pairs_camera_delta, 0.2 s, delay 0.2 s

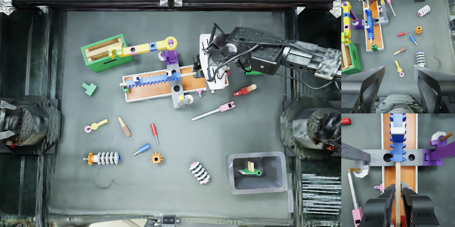R 76 -123 637, -26 13 96, -15 -98 9, 8. L -315 12 400, 68 6 73, -1 100 -7, 42. Camera 717, 0 -7 -100

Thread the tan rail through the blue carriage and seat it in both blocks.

R: position x=-1 y=-1 z=+15 rotation rx=+0.0 ry=-0.5 rz=-0.4 grip=-8 | L: position x=+0 y=+0 z=+0 grip=-1
